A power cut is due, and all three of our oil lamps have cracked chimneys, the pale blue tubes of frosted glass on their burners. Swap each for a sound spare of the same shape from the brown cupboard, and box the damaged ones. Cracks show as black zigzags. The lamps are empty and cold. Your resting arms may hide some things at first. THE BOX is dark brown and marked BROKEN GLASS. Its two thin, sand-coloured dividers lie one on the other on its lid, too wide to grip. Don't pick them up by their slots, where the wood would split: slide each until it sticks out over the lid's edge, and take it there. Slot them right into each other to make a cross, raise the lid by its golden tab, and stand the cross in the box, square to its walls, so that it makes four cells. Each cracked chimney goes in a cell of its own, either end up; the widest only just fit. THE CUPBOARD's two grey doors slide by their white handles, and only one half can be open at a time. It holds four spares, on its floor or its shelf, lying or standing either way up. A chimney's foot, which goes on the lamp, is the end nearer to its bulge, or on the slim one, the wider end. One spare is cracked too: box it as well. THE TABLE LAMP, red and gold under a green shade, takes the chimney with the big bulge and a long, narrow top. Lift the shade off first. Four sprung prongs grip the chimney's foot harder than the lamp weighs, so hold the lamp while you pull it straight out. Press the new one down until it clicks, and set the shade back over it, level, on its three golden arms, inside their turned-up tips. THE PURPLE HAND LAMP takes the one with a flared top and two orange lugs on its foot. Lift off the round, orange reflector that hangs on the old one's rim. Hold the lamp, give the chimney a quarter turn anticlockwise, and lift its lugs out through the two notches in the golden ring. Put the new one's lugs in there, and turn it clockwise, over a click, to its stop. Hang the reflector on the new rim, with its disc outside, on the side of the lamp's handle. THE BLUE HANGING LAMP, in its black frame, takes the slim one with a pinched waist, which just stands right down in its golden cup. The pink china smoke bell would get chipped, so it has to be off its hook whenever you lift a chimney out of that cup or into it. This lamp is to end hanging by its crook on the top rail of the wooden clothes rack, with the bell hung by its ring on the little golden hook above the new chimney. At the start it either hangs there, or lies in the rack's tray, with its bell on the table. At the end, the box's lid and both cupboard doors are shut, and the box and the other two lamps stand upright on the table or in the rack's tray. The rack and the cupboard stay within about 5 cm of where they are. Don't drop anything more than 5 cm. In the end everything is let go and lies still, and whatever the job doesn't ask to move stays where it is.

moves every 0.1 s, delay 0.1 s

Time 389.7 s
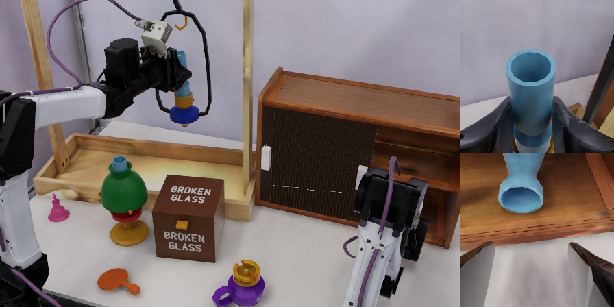C533 R598708484545512588589503454062 L473633543558498582582499442028

L501511500
L501508501
L501508501
L502508501
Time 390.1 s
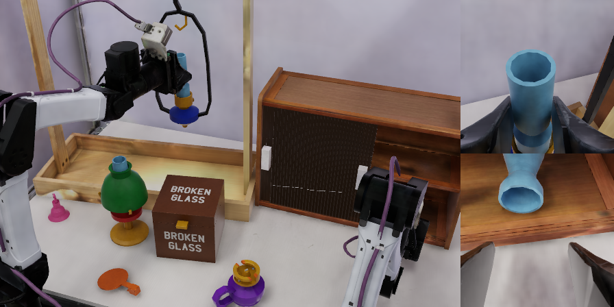C533 R598708484545512588589503454062 L473633543558498582582499442028

L502508501
L501508501
L501508501
L501508501
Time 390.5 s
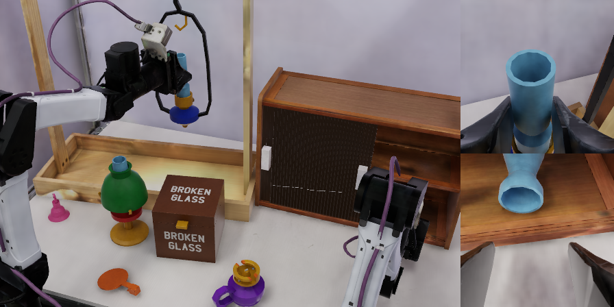C533 R598708484545512588589503454062 L473634543558498582582499442028

L501506501
L501504501
L501503501
L501503501
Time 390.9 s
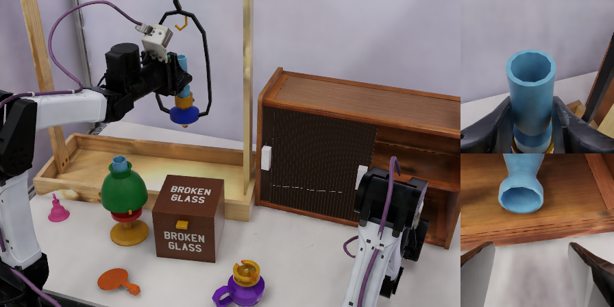C533 R598708484545512588589503454062 L473635543558499582582499442028

L501503501
L500503501
L500502501
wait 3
L500500500500499500523
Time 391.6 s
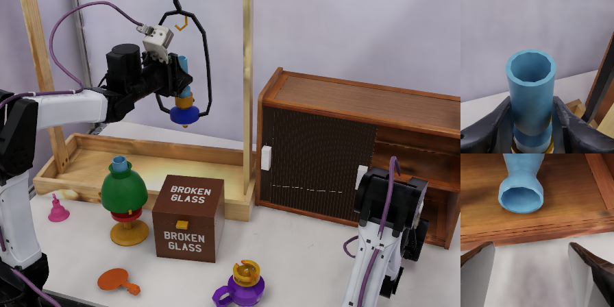C533 R598708484545512588589503454062 L473635543558499582582499442028

L500500500500499500523
L496499496500499500521
L492499491
L487499485
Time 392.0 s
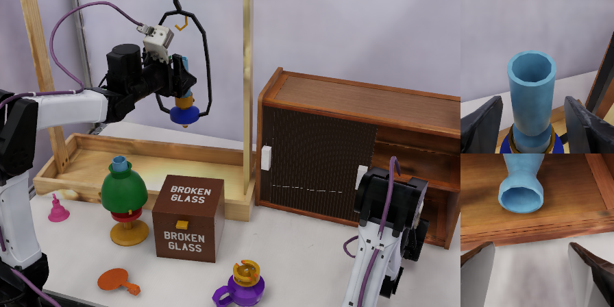C533 R598708484545512588589503454062 L473638543558501582582498442050

L483494480
L480483475
L478477473503500498500
L476478471502499498500
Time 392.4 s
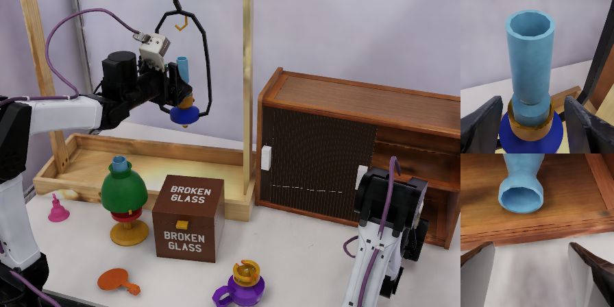C533 R598708484545512588589503454062 L470637537558501582582498442050

L475483470
L471491470499497499500
L466496471498495499500
L458503477496490498506
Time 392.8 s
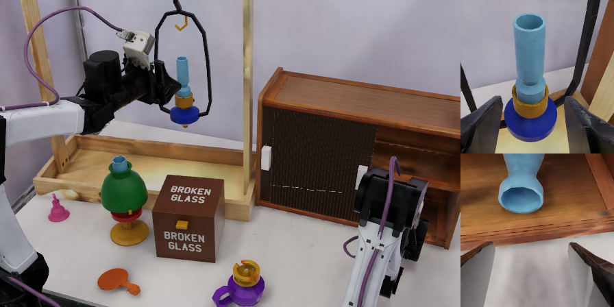C533 R598708484545512588589503454062 L462632527557497582582498443051

L451507483495486496506
L454509490494485496500
L453515494493483496500
L453519496492482496500
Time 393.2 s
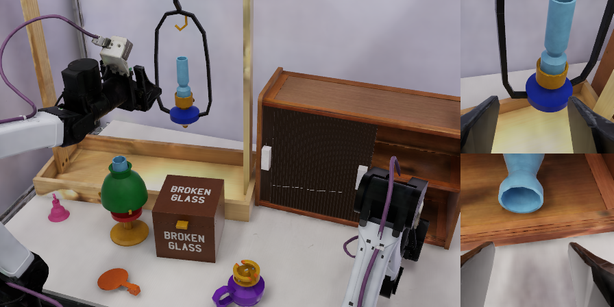C533 R598708484545512588589503454062 L450634523545497589589494455056

L454522497492482496500
L452524497492481496500
L453525496493480497500
L455525496493481497500
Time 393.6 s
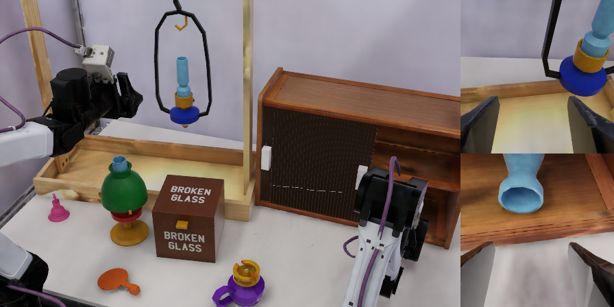C533 R598708484545512588589503454062 L437640523529501596595490471056

L454527495493481498500
L454528494492480498500
L455529493492481498500
L457532491492481499500
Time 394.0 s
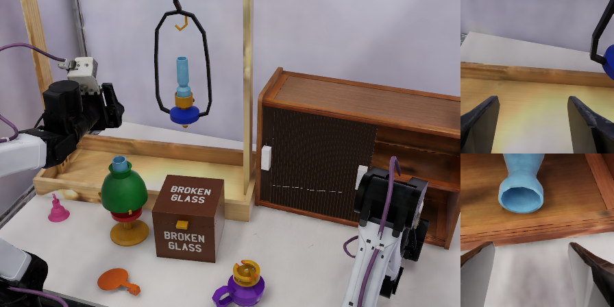C533 R598708484545512588589503454062 L426648521513506599598487488056

L457534489492481500500
L457535488491481500500
L458536486491481500500
L458536485491481500500
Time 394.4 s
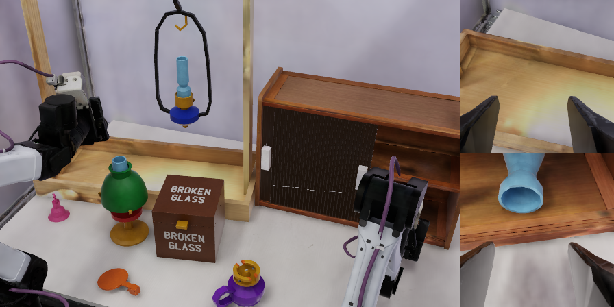C533 R598708484545512588589503454062 L415657518496513599599488505056

L460539484491481501500
L470529488493485501500
L471529487493486501500
L471531485492485501500
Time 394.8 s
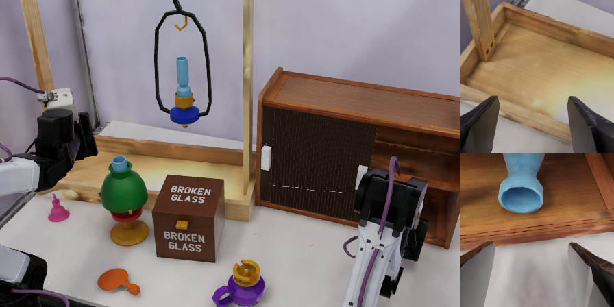C533 R598708484545512588589503454062 L408665515485518597598490517056

L467539482491484501500
L473531485492487501500
L475533484492487501500
L477533484492487501500
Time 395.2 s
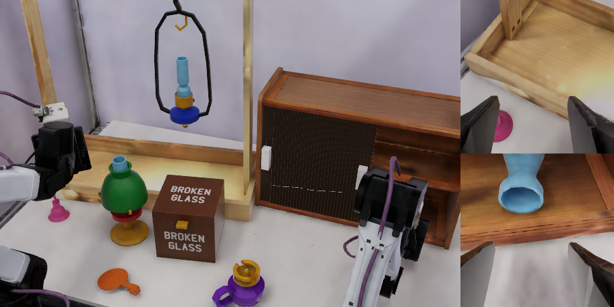C533 R598709484545512588589503454062 L401674512474524593596493528056

L475542481491486501500
L480534485492489501500
L484535487492490500500
L488535489493491499500
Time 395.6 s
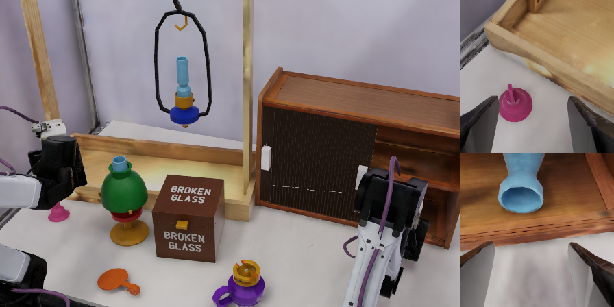C533 R598709484545512588589503454062 L397686507465532588593497537056

L490539488493491499500
L493541489493493499500
L495534493496494498500
L498525497499495498500
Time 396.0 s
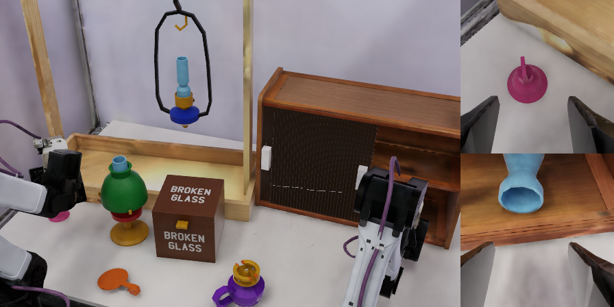C533 R598709484545512588589503454062 L395699504461540583591502542056

L499520498501496498500
L499514499502497498500
L497512500503497499500
L497509500503497499500
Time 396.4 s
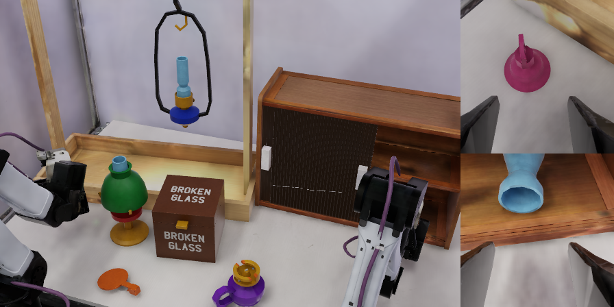C533 R598709484545512588589503454062 L395705504461541582590501543056

L497506500503497499500
L497504500502497499500
L497504500502497499500
L496507499
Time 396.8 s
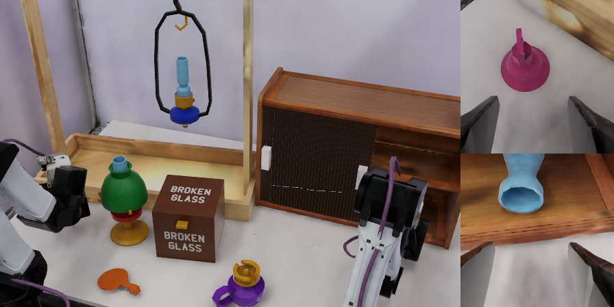C533 R598709484545512588589503454062 L396707504461540583590500543056

L496510497
L496508497
L496504498
L496501499
